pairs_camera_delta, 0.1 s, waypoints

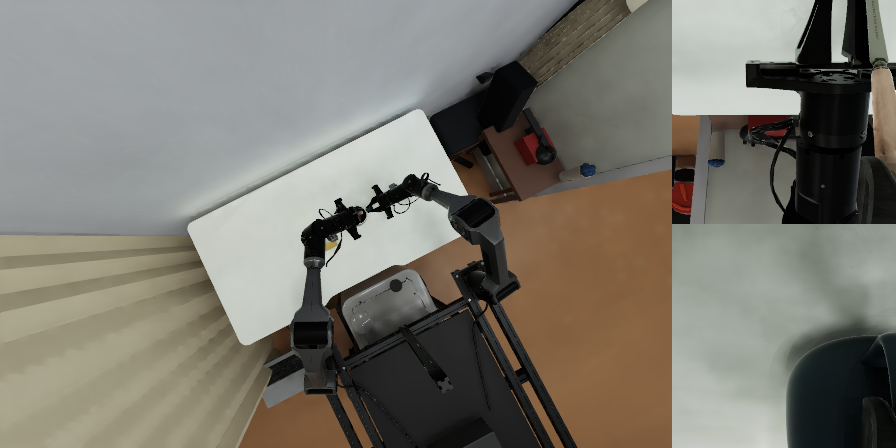R 143 -64 996, -58 33 74, 45 89 -5, 14. L 82 -36 829, 63 -29 72, -46 -89 5, 11. Camera 1048, 0 -6 -100

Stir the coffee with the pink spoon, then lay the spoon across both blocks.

R: position x=+0 y=+0 z=+1 rotation rx=-0.1 ry=+0.2 rz=-0.1 grip=-14 | L: position x=+2 y=+1 z=-28 rotation rx=+0.3 ry=-0.2 rz=+0.8 grip=-11
